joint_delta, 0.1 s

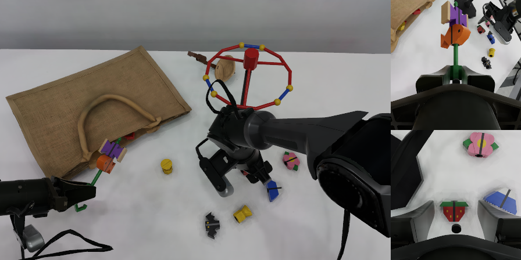R joints 34 132 -80 -26 50 -66, 342 -100 33, 19 -29 -94, -83 -55 0, 60. L joints 29 107 -24 -78 56 -58, 237 235 107, 34 -75 -57, -46 -66 59, 17. Camera 4 1 698, 54 4 -84, 3 -100 -2

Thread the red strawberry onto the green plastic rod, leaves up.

R499511501495478512499 L500500500500500500483
